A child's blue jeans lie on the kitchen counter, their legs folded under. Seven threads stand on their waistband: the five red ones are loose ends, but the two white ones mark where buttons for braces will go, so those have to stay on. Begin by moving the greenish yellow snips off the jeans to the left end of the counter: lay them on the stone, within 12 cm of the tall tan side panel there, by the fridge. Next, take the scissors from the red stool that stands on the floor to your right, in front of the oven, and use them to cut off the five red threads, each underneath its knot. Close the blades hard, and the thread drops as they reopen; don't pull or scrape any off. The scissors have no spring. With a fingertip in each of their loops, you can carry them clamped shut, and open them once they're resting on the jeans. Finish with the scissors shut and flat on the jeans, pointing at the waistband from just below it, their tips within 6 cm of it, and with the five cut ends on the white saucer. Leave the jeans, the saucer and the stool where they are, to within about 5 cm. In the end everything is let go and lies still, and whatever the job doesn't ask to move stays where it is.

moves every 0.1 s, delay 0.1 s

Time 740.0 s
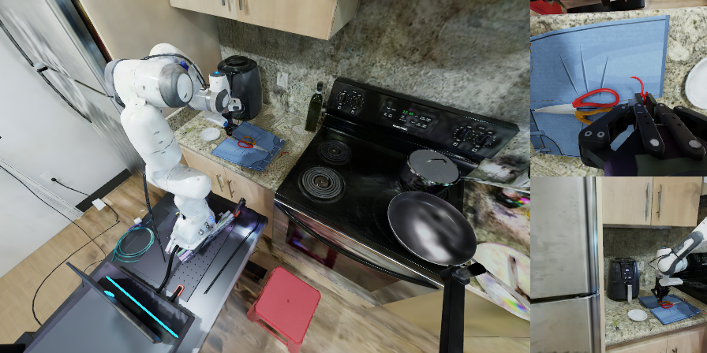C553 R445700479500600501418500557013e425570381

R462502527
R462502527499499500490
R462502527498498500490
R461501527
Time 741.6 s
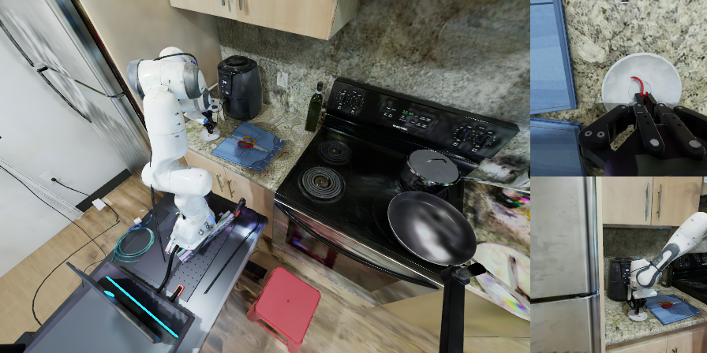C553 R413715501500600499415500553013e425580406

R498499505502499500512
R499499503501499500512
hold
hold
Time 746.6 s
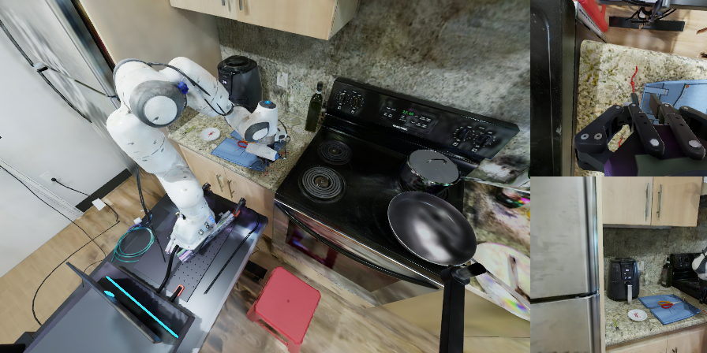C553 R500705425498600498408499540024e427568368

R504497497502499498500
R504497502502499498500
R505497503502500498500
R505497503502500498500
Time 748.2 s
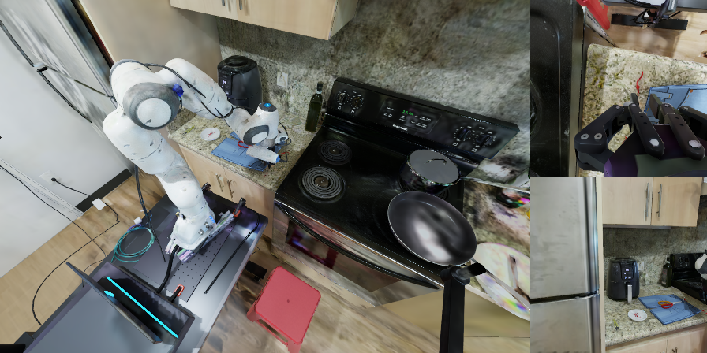C553 R502704422500600500408499539024e426567366

R500530500
R500537500
R500539501
R502533502
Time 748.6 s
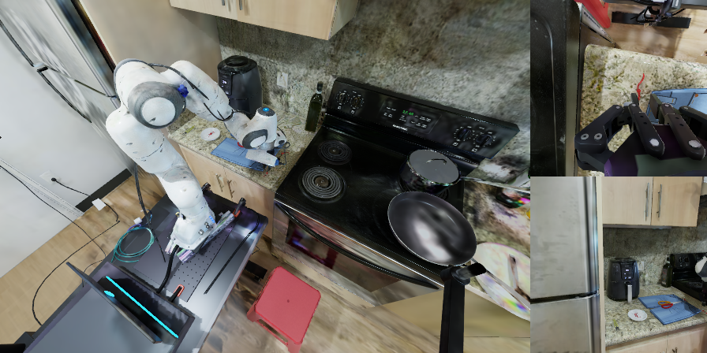C553 R501709422501600501408500539024e428568368

R503526503
R503521504
R503518504
R503514504
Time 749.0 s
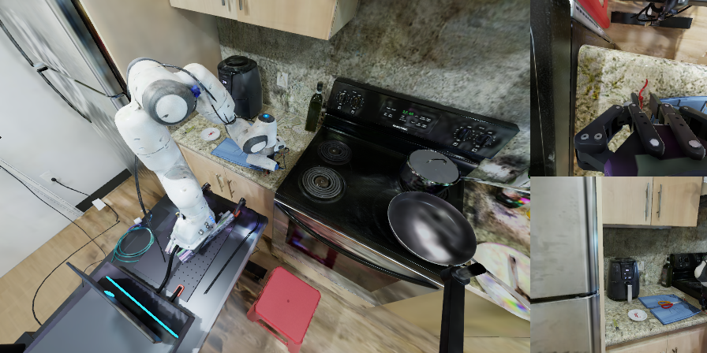C553 R501716422500600501408500539024e433569372

R503511504
R503508504
R503506504
R503506504
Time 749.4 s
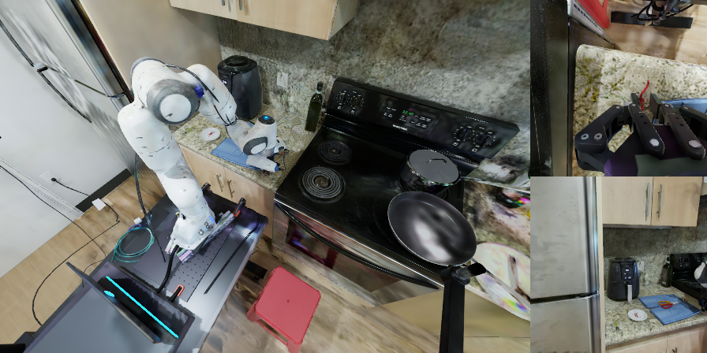C553 R501717422500600501408500539024e435569373

R503506504
R503505504499499500476
R503504504499499500476
R502502503500499500479
R501501501500499500489
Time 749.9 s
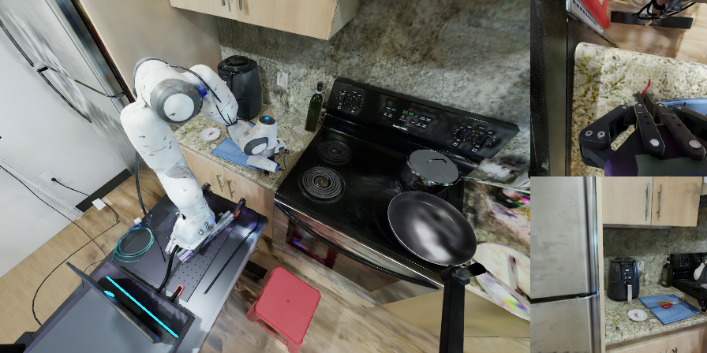C553 R502719422500600501408500539009e436570374

R500500500500500500493
R499500499500500500493
R499500499500500500493
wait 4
R499484499
R499467499
R499461499
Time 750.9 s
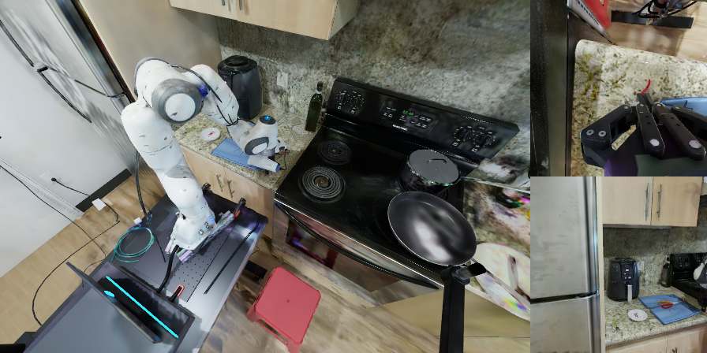C553 R502718423500600501408500538007e436570374

R498458498
R497468497
R495478496
R495487495
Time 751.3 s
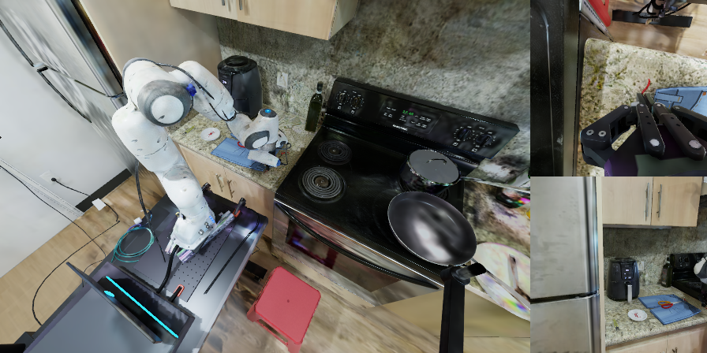C553 R503710424501600501408500538007e431568370

R495491495
R495493495
R495493495
R496493496
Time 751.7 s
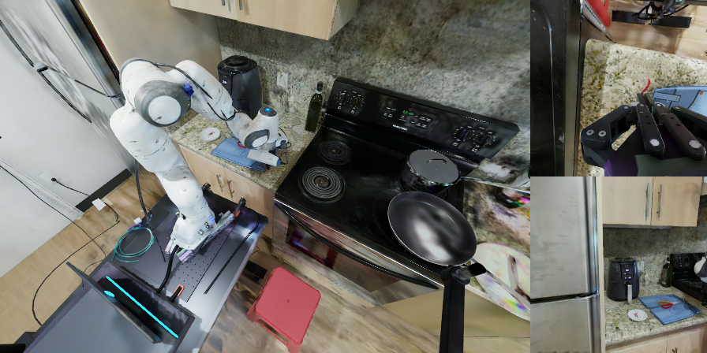C553 R503709423500600501408500538007e430568369

R497493497
R498496498
R499498498
R499501498
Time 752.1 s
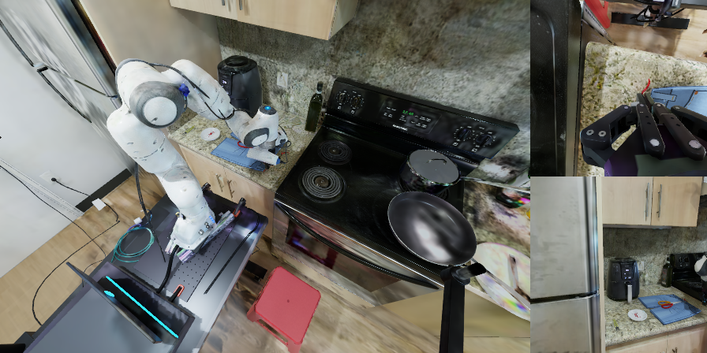C553 R502707423500600501408499538007e428568368

R499502499
R500502499
hold
hold
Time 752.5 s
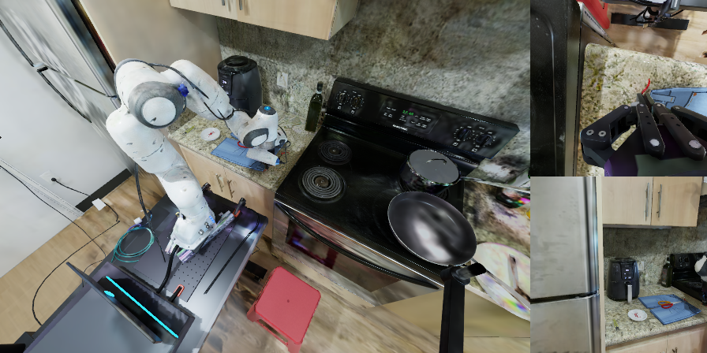C553 R501707422500600501407499538007e428568368

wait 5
R490501511
R478501520
R475501523
R468500529
R465499531
R465498530
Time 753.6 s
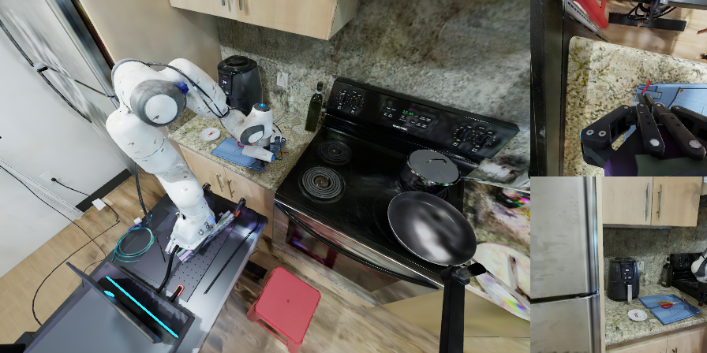C553 R495708428499600499407500536007e427568368

R463498531
R461498532501503500493
R463498531502503500493
R462499532502503500493
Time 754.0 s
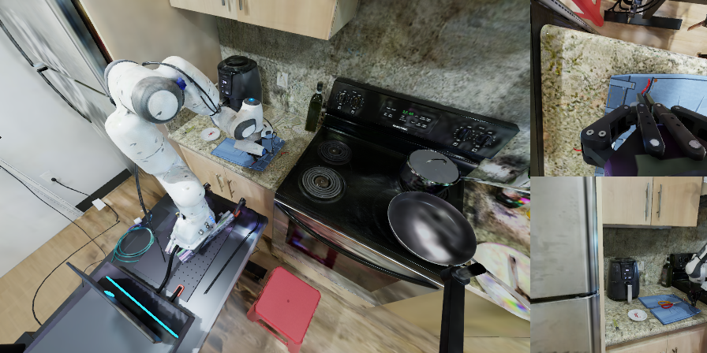C553 R485708437500600499407501536007e424568369

R461499532502503500493
R463499531502503500493
R462499532502503501493
R461499534502503501493
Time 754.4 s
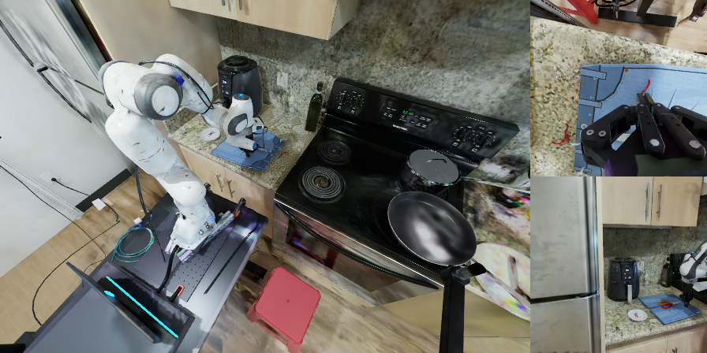C553 R474708445501600499407501535007e423568370

R464499533502503501493
R463499536501503501493
R462500538501503502493
R464501537501503502493
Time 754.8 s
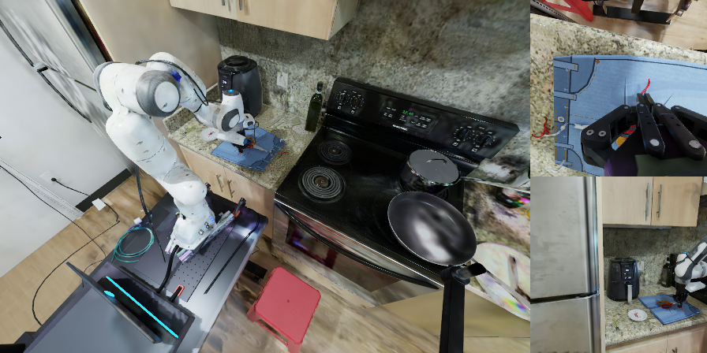C553 R464707453502600500407502535007e421568371

R462503538501503503493
R461504538500503503493
R462504537500503503493
R461504538499503503493
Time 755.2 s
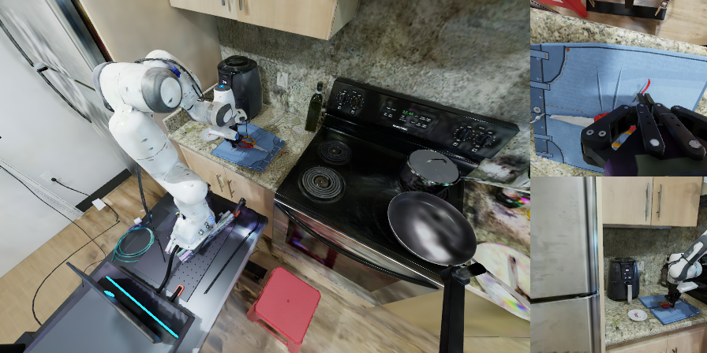C553 R454706462502600501407501536007e421568374

R461504538499503502493
R463505536499502502493
R462505536498502502493
R461505536498502502493
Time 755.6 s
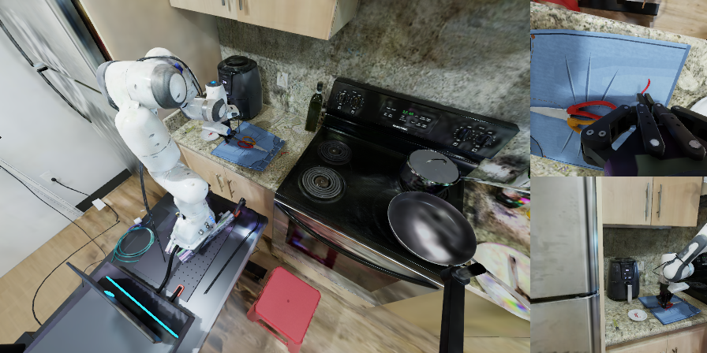C553 R443706471502600502407501536007e422569378

R462505535498502502493
R460504535498502503493
R459504536497502503493
R461504534497502502493
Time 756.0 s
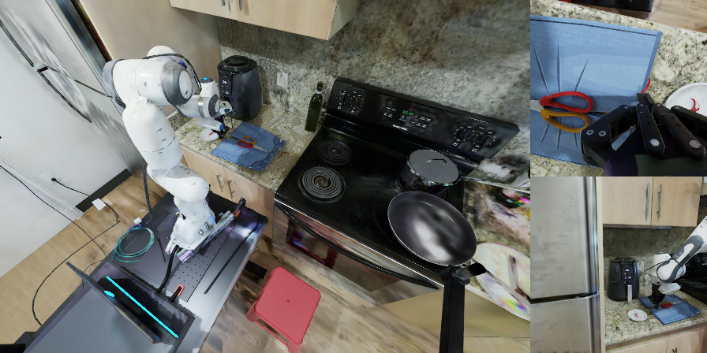C553 R433706480502600503407501536007e424570384

R460505535497502502493
R459505536497503502493
R460505534497503502493
R461514534498502503493
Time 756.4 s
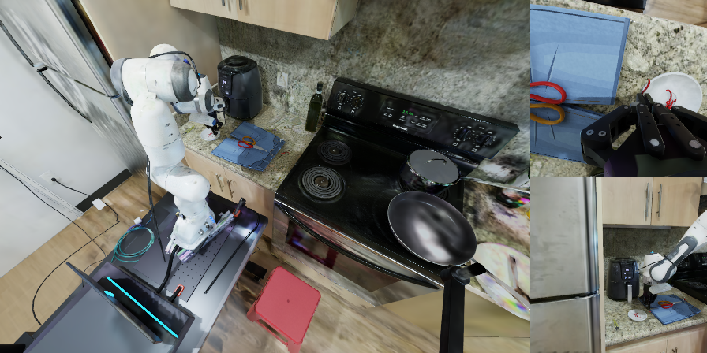C553 R423706488502600502407501536007e425572390

R462522533498502503493
R472522524497502502493
R480524517497502502493
R489524512498503502493
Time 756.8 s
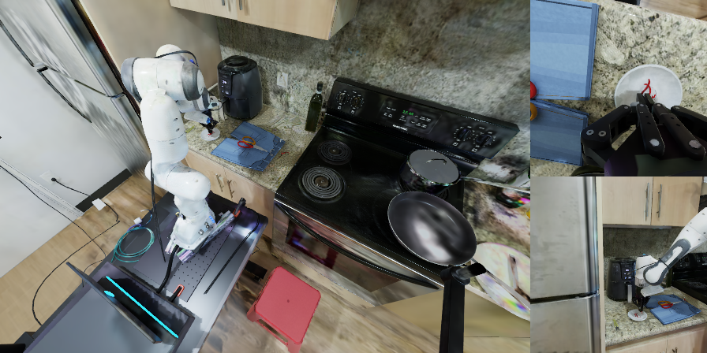C553 R415710495501600502407501536007e427576398

R493518509498503502493
R494513508499502502493
R493508508500502502514
R493505508500502501510
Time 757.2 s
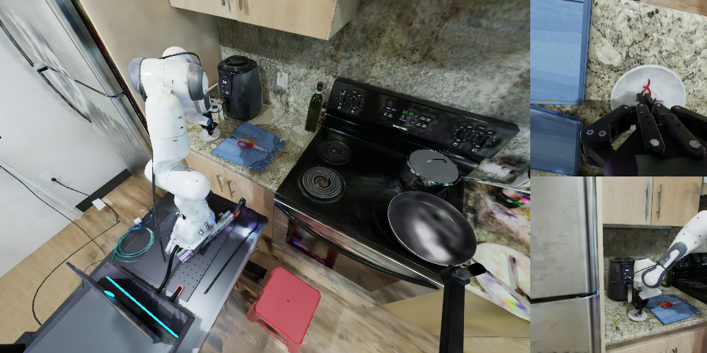C553 R414714496501600500407501537007e429578402

R493504507500502501510
R493504507
R494504506
R496504504
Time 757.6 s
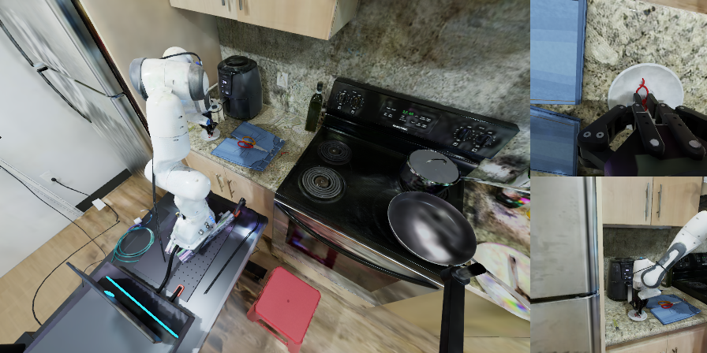C553 R413714497500600500407500538016e429579403

R498503502
hold
hold
hold
